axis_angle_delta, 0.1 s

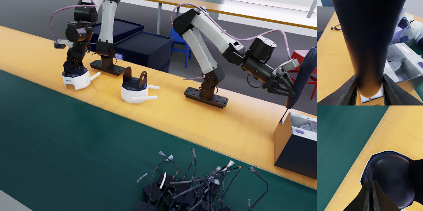R 221 -308 124, 27 -39 -88, -85 -53 -3, 3. L 75 582 201, 26 92 -28, 96 -25 8, 33. Camera 881 421 580, -75 -32 -58, -44 90 7

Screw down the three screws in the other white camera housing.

right position: 0.1 -1.5 -0.2; rotation: -0.98 -0.16 -0.08 6.6; gripper: 0.0
left position: -2.3 0.3 -2.5; rotation: -0.47 0.31 0.83 6.6; gripper: 0.0
